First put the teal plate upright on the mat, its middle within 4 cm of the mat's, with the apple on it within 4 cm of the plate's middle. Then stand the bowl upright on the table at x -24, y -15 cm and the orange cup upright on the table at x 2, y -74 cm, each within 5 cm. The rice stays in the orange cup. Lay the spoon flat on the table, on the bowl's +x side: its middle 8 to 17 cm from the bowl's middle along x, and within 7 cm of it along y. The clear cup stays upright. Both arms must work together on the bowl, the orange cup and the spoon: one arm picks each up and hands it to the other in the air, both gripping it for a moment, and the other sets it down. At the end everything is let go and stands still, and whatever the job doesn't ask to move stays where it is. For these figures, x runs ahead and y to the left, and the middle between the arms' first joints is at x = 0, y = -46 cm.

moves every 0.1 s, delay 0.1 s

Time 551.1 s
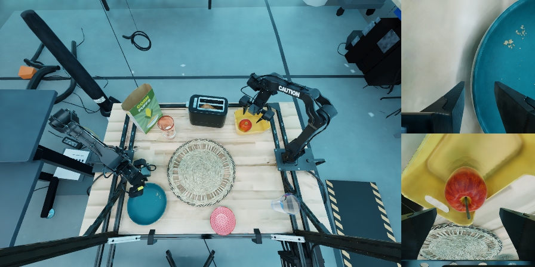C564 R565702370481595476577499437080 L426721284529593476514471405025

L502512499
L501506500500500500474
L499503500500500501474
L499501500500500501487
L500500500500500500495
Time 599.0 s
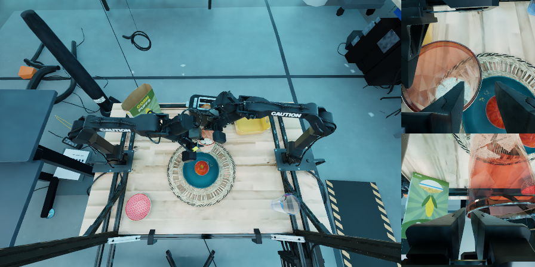C564 R502672339429570496505499400006 L498664319570571504502503400027

R536510496500495499495 L476493497500498497500
R525507497500496499495 L484495498
R524506497500497500495 L483499498500498498500
R530507496500496500495 L479503497499497497500
R536510496500495499495 L475503496499497496500
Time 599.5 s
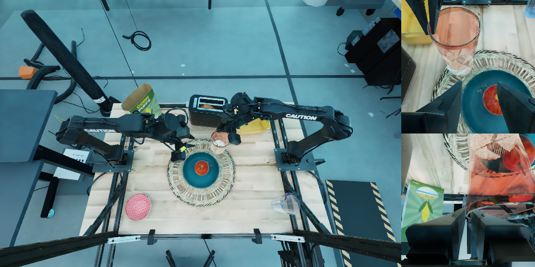C564 R517675337430570491512499401006 L488661317573569506505503400030

R524507497500496499495 L483502497499498497500
R524507497500497499495 L486501498500498498500
R530507497500496500495 L485499497500498497500
R536510496500495499495 L482499497500498497500
R525507497500496499495 L487500498
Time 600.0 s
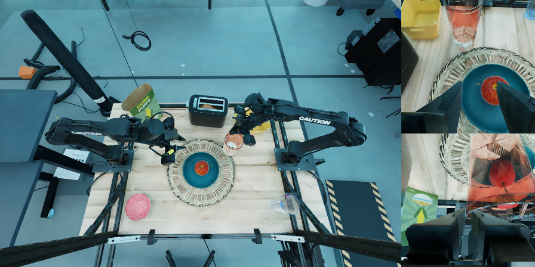C564 R532678336431571486519499402006 L479662316576564508509502400030

R525507497500496499495 L490498498499498498500
R531508497500496500495 L489496498499498497500
R536510496500495499495 L488496498499498497500
R524507497500497499495 L492497499
R524507497500497499495 L494494498500499499500
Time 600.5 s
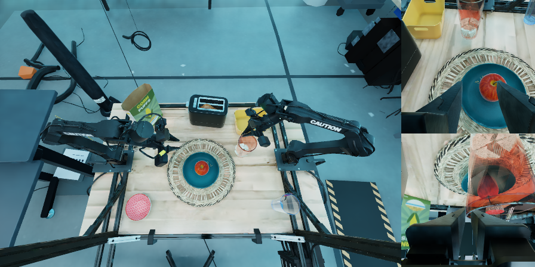C564 R547681334433572481526499403006 L473660315578561510512500401030

R530509497500496499495 L494492498500498499500
R534510496500495499495 L494489498
R524508497500496499495 L496492499500499498500
R515511498 L497494499
R511515498499498500495 L497494499
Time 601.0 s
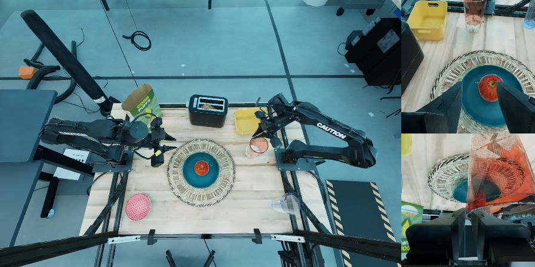C564 R560685333435572477532499405006 L471657314579560511514500401030

R509515499 L497494499500499499500
R506511499 L498494499
R505510499 L498496499
R505508499 L499496500
R504507499 L499497499499500499500
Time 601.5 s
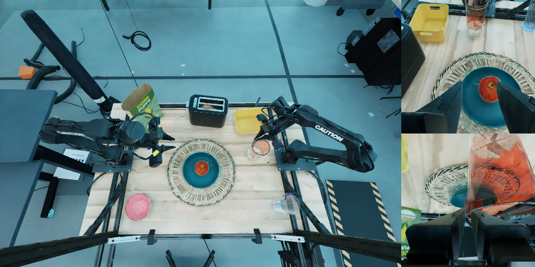C564 R563691333435572476533498406006 L470654313580559512515500401030

R503505499500499500495 L499498500
R502504499
R501504500
R500505500
R500506499
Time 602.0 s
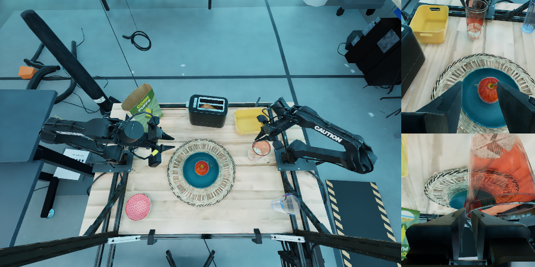C564 R565693333435572476534499406006 L470653313581558512515499401030

R500504499
R501503499499500499525
R501503499499500499525
R501503499499500499520
hold
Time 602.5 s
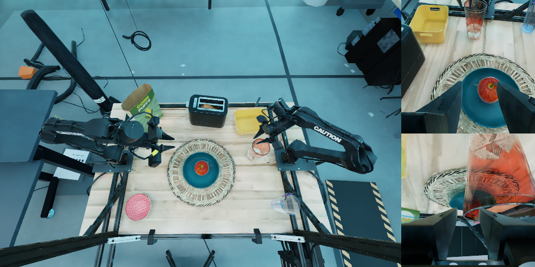C564 R564694333434571475534499406028 L470654313581558512515499401030

hold
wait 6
R505487502
R510475504
R513469499501497500506
R513471493501494500506
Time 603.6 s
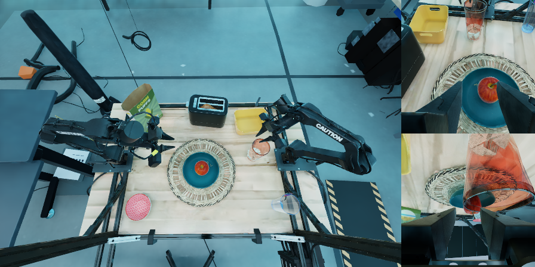C564 R567688333435572475534498406031 L470654313581558512515499401030

R510481486501488500506
R508490481501482500500
R507497477501480500500
R506499475501480500500
R505501474501480500505
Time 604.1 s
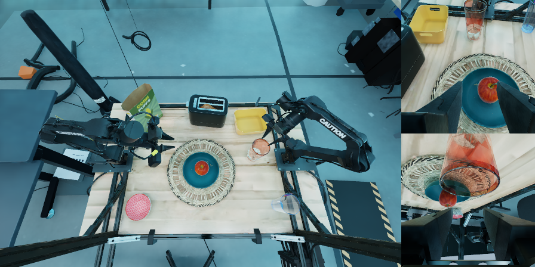C564 R572681325444572460557500418038 L470653313581558512515499401030

R504500474501480500505
R504500475501480500505
R503500475501481500500
R504501474501481500500
R505500474502480500500
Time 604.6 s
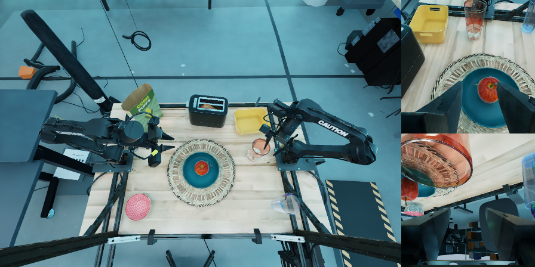C564 R574681312460573444582500442044 L470653313581558512515499401030

R507500475501480500500
R508500476501480500500
R508500476501481500506
R507500476501480500506
R506500476501480500506
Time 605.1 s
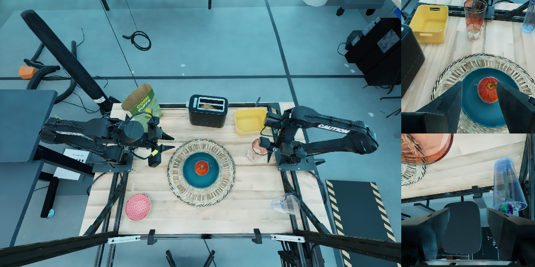C564 R577681300482574436596501474048 L470653313581558512515499401030

R506500475501481500500
R506500475501481501500
R506500476501481501500
R506500476501480500500
R506500476501480500500
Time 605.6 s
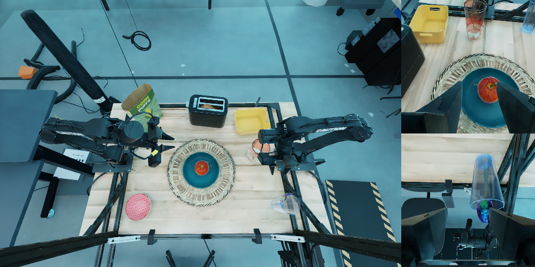C564 R580682287504575434600501508052 L470653313581558512515499401030

R503500486501488500500
R503500487501490500506
R503499486501489500506
R504500485500488501500
R501500492500493501500
